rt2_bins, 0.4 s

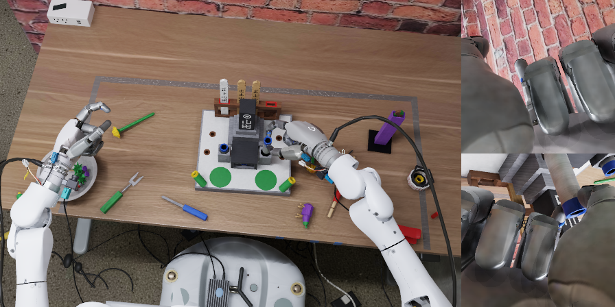R 529 -61 161, -2 72 -70, -100 -1 1, 19, tips -22 -149 237, -20 -176 238, -2 -142 143, 18 -144 136, 36 -150 126. L 482 333 320, 37 -91 17, 89 29 -35, 34, tips -48 141 232, -46 183 232, -14 143 136, 7 145 130, 26 151 122. Camera -9 -10 1352, 38 4 -92, 10 -100 0

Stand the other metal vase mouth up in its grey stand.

0 128 128 122 128 128 128 226 128 128 128 128 128 128 128 128 128 128 128 128 128 128 128 128 128 128 128 128 128 158 128 128 128 128 128 128 128 128 128 128 128 128 128 128 128
